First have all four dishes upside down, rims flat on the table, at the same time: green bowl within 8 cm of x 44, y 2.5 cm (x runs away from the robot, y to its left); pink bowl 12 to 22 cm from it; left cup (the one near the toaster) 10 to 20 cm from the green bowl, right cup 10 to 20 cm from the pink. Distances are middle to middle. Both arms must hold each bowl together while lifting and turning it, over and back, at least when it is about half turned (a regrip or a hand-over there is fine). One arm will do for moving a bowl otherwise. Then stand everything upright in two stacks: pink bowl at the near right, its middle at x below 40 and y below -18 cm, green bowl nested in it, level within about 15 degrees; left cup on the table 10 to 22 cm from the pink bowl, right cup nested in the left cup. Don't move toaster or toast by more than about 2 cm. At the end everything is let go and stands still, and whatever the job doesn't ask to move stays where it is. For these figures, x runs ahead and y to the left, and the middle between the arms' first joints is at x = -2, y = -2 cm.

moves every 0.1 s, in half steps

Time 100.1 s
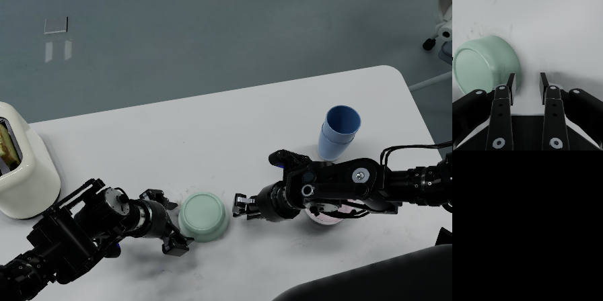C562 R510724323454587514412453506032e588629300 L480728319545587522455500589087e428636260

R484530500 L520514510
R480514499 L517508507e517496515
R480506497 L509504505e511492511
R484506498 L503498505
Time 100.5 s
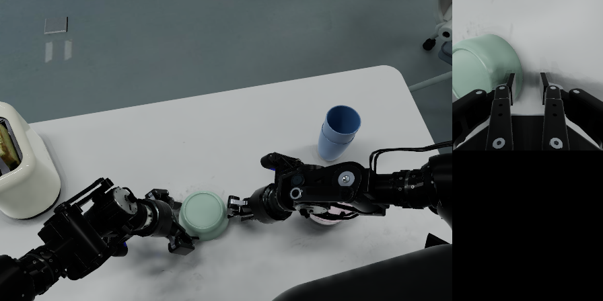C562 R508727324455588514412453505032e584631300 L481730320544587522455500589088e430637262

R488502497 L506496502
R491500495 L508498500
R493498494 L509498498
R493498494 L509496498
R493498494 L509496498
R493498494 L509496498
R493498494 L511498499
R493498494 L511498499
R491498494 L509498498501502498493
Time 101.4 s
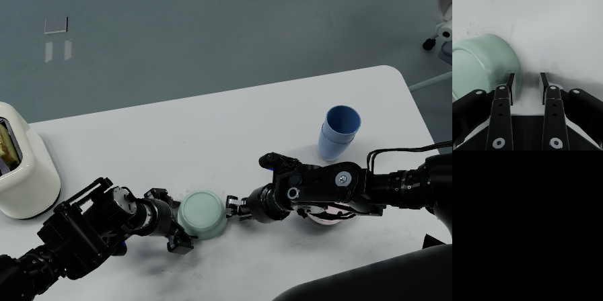C562 R507727324455588514412454506032e583631300 L481730320543587522454500589088e430636262

R489500495 L511498499501502498493
R491484494501496504500 L516486496499498489494
R495468495502492509500 L519476491499494481504
R498446499503488513500 L528460489500488471500
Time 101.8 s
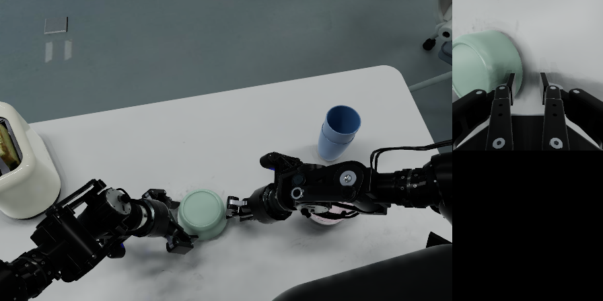C562 R507724323452587513413451502032e586629300 L481727320549584524451504587087e428636260

R501434502503486513500 L533452486499484465500
R501420502502484517500 L538440483499482458500
R502410501501484521500 L543432480498480452500
R500402500496484522500 L547422480498480448500
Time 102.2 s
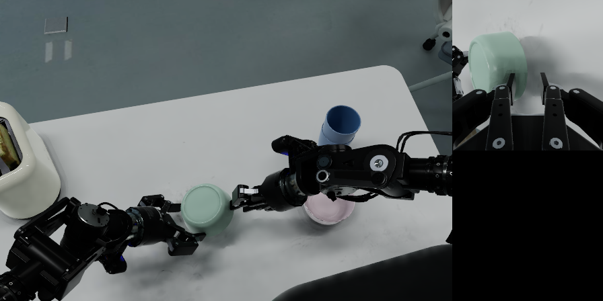C562 R508708323441580507419441493032e594621299 L487717317566568532441520578086e420638251

R501396498494484521500 L549414478497478443500e467508452
R498390499492486523500 L553404479500476440500
R501390496488488522500 L556400478500476438500
R502390494484494521500 L558394478499478435500
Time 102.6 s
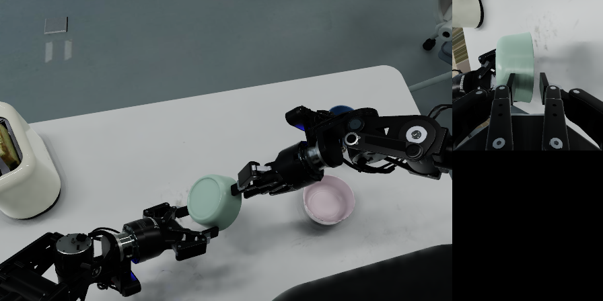C562 R508686322429570495431428491032e602613297 L495700313581538545441546566085e415641241

R502392494483498518500e528478487 L555390480501478434500
R502398492481502516500e526478486 L553388481501480436500
R503402490482504514500 L551388481501480436500
R505410489483508510500 L546390483504482441500
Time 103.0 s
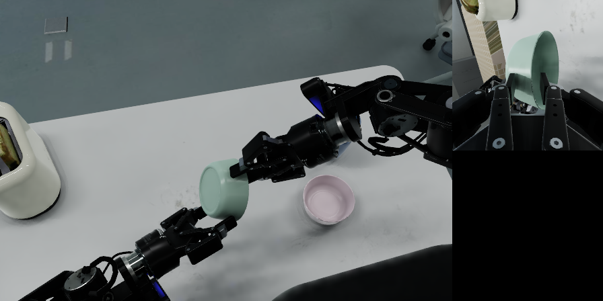C562 R507663320420558487441419504033e607607294 L504679310581502559457569557084e415648233

R503416488483512508500 L543394485504484441500
R503426488488516505500 L537400487504488445500
R506434487489516503500 L532406488503488449500
R506444485491516502500 L525416492504490455500e542552476
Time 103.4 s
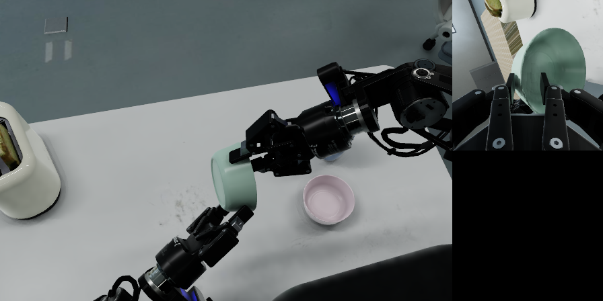C562 R506646317415552490447417519034e611600290 L511660308570473566479581555083e421657229

R505452489493516502500 L522424494505492460500e544550477
R505464489496512501500 L514440495504492468500
R505474491498510499500 L512450495505494474500
R505490495 L505470497504496486500
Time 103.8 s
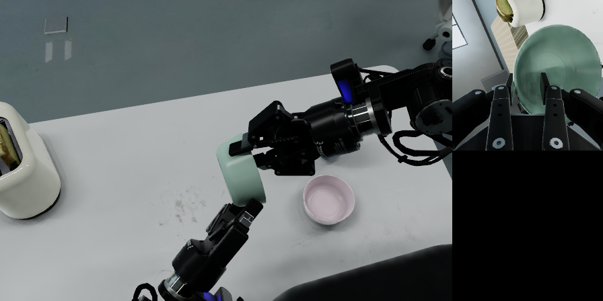C562 R506638315413549496451417526034e614596287 L515651307561459568492582556083e427664226

R507502498e502488494 L500484500
R506508500e499490498 L496490501
R506508500 L496490501
R506508500 L498490501
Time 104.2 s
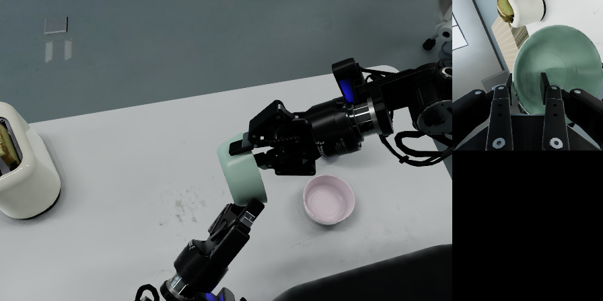C562 R506638315413549497451417526034e614595286 L515650307560459568493583556083e428664226

R506508500 L498492501
R506508500 L496492501
R504508499 L496492501
R504508499 L496492501
R504506499 L496490501
R497496503499500498467 L496490501
R490484508499500498467 L498492501
R493490504501498496479 L498492501
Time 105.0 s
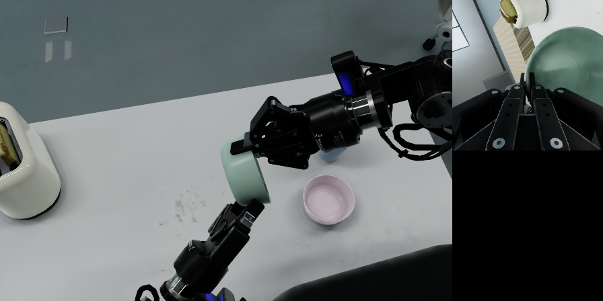C562 R504635316413549497452417527006e613594287 L515650307560458568493582556083e428664226

R496496501501498496495 L497494503
R496498499 L497494503
Re494486498 L497496503
Re497488497
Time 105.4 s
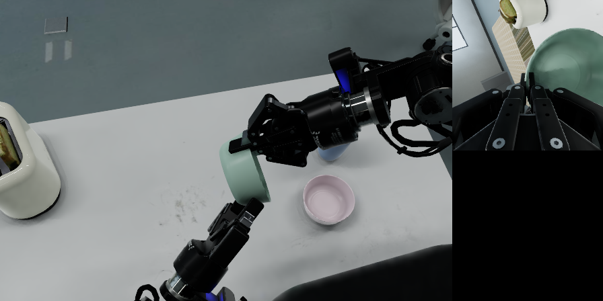C562 R504634317414550497451417526005e612593287 L515649307560458568493582557083e428664226

hold
hold
hold
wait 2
R515496500 L490506491500500500514
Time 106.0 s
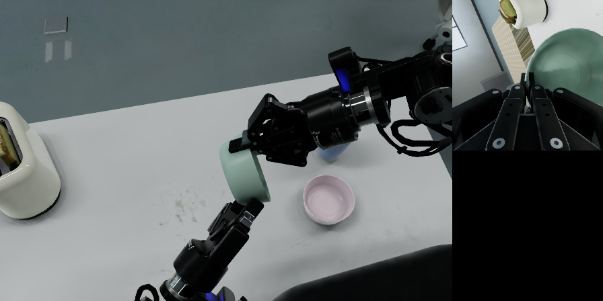C562 R504634317414550497451417526005e612592287 L515649307560458568493582557083e428664226

R528488503 L480512480500500500505
R549498511515494492496 L458526457
R559502518529488485497 L442538439
R564528515540482476497e515480477 L435526443
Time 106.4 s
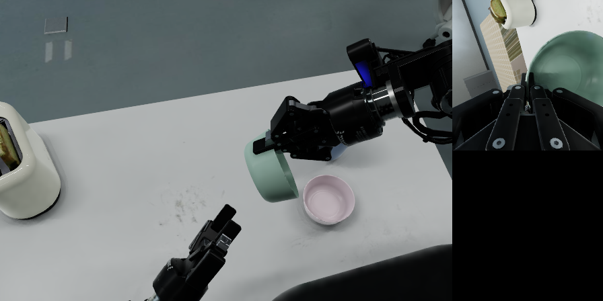C562 R515637318419559497441420510004e616591284 L505652299559456568494581558087e422661217

R563552513546478469497e510480480 L434506453e465464429
R561570506540474465497 L457498468e483478441
R559576505537474464497 L475506479
R557584503535474464497 L493506488
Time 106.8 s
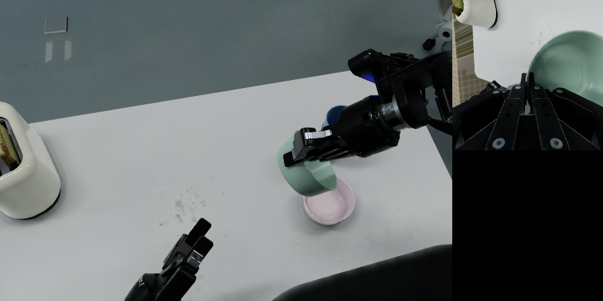C562 R528652320438579505423441475004e617590282 L497651294559457568493581558087e419657207

R556588501531472463497 L500508494
R554590500529472462497 L503506495
R550592499528470464497 L503506495e510508486
R548594498526468464497e483504516 L503506495e511508482
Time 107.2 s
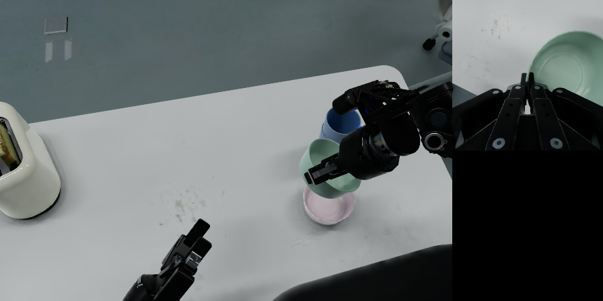C562 R540671321461591514419473448004e616592284 L496651293559457568493581558087e420658206

R549596497525468461497e476504520 L503508497
R546594498527466462497 L505508495
R542594497526464464497 L505508495
R535592495524464465497 L505508497
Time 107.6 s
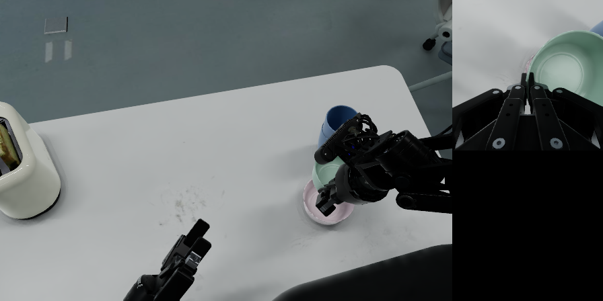C562 R550690322482595527433509427004e611596289 L496651293559457568493581558087e421658204

R526590495521464466497 L505508497
R512580493511478482497 L503508495e510508486
R502570492501494496497e467528524 L503508495e512508485
R501542498e473510516 L503508497
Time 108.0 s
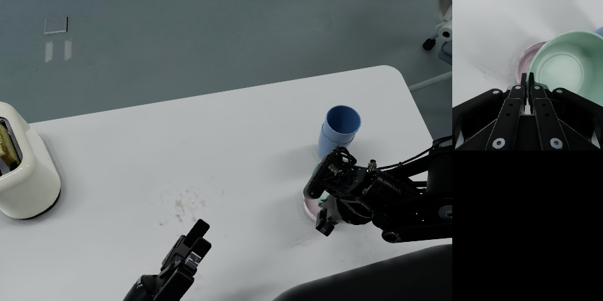C562 R553706322489594532444521420004e604602295 L496651293559457568493581558087e422659203

R500518500 L505508497
R497504503 L505508497
R497500503 L505508497
L503506495
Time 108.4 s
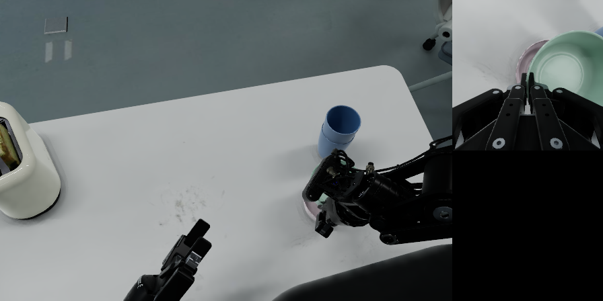C562 R553707322490594533444522420004e602602296 L496651293559457568493581558087e422659203

L503508495
L503508497
L505508497
L505508495
L503508495
L503508497
L503508497
L505508497
L505508497
L503508497
L503508495
L503508495
L503508497
L503508497
L505508497
L505508497
L503508495
L503508497
L503508497
L503508497
L503508497
L503508497
R500512500 L505508497
R500522500 L503506497
R501536496 L503504497
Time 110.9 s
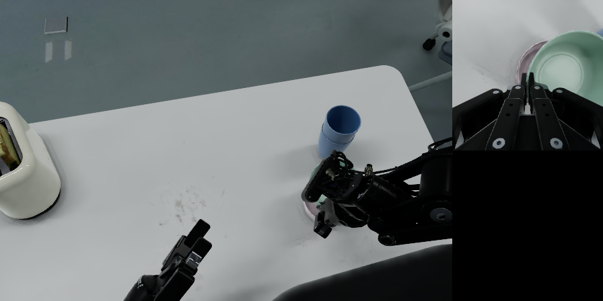C562 R552710322489594533444522420004e602604296 L497651293559457568493581558087e422659203

R501546498 L503504497
R501540496e476516512 L503504497
R501528496e477508510 L503504497
R500512500 L503504497
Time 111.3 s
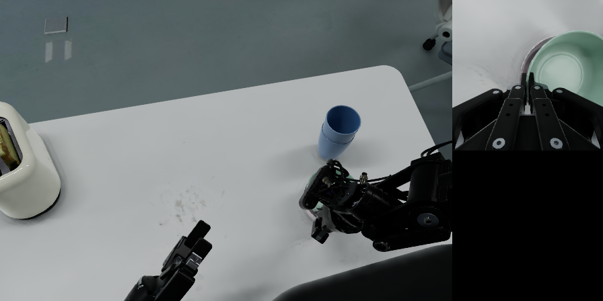C562 R553717322489594533444521420004e598607298 L497651293559457568493582557087e422659203

hold
hold
hold
hold
R501498498500500500519
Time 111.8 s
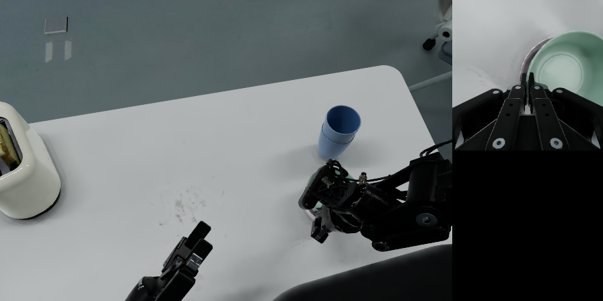C562 R553717322489594533444521420006e598607298 L497651293559457568493582557087e422659203

R501498498500500500519
R502480492500500500514
R506460487
R514430485496500499500e520434479
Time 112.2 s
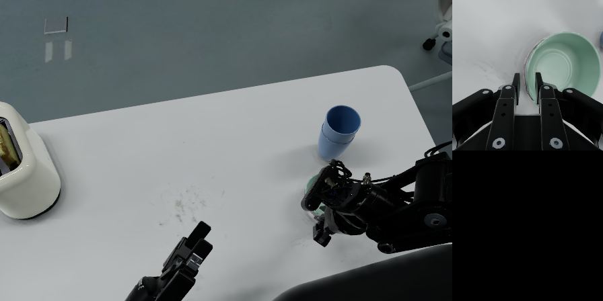C562 R553712319489594531444520419021e601603296 L497651293559457568493582557087e422659203

R521410485492498498500e530418465
R557408511492498498500
R591420531492500500500
R612428545502506501500
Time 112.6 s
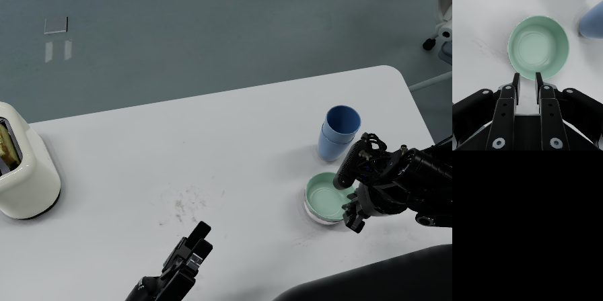C562 R567695321490596525447516417021e612590285 L497651293559457568493582557087e422659203

R614434545510506503500
R600446535510504503500
R587456530508506502500
R558468522506504502500
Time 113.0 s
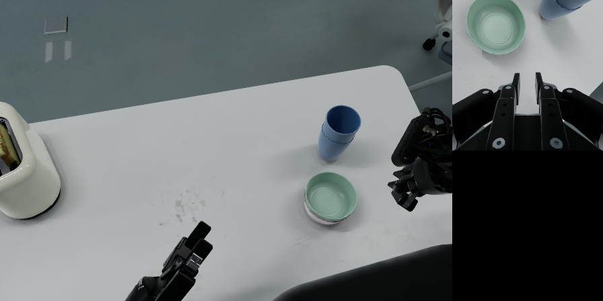C562 R585685328489595531445520419021e626589271 L497651293559457568493582557087e422659203

R540478515506504502500
R519490507
R508496502
hold
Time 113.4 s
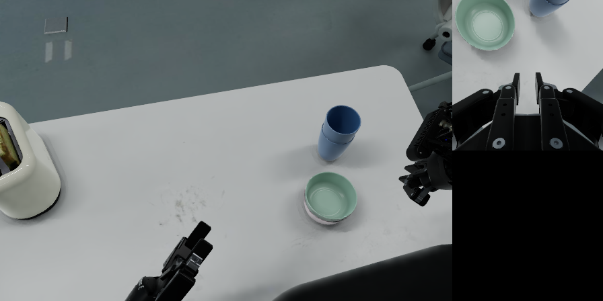C562 R589683329489594533444522420021e628589268 L497651293559457568493582557087e422659203

hold
hold
hold
hold
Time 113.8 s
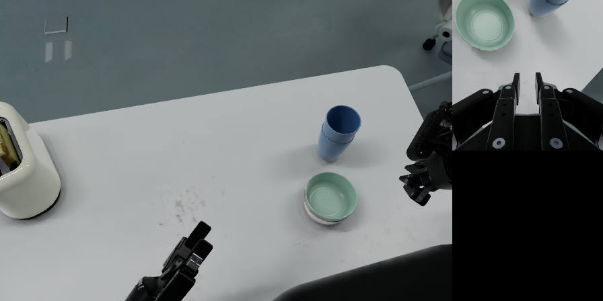C562 R589683329489594533444522420021e628589267 L497651293559457568493582557087e422659203

hold
hold
hold
hold
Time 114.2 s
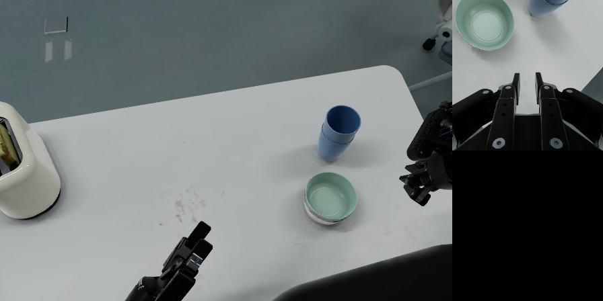C562 R589683329489594533444522420021e628589267 L497651293559457568493582557087e422659203

hold
hold
hold
hold
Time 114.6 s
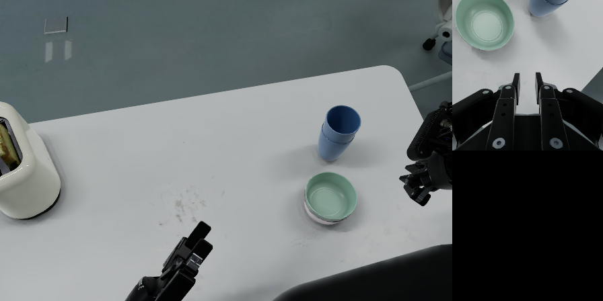C562 R589683329489594533444522420021e628589267 L497651293559457568493582557087e422659203

done
